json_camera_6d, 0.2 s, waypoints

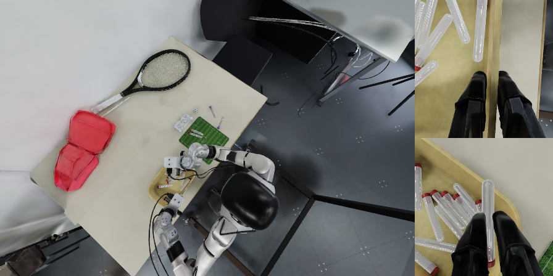R -168 130 768, -64 18 74, -3 -98 21, 10. L -141 299 781, 24 -29 93, 83 55 -4, 5. Camera 880, 0 -24 -97
{"right": {"position": [-0.168, 0.130, 0.768], "rotation": [-0.764, -0.115, -0.635, -0.028, -0.977, 0.210], "gripper": 0.010}, "left": {"position": [-0.141, 0.299, 0.781], "rotation": [0.498, -0.783, -0.373, 0.834, 0.550, -0.042], "gripper": 0.005}}

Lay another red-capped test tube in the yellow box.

{"right": {"position": [-0.178, 0.172, 0.808], "rotation": [-0.853, 0.044, -0.521, -0.195, -0.951, 0.240], "gripper": 0.000}, "left": {"position": [-0.141, 0.299, 0.781], "rotation": [0.498, -0.783, -0.373, 0.834, 0.550, -0.041], "gripper": 0.000}}
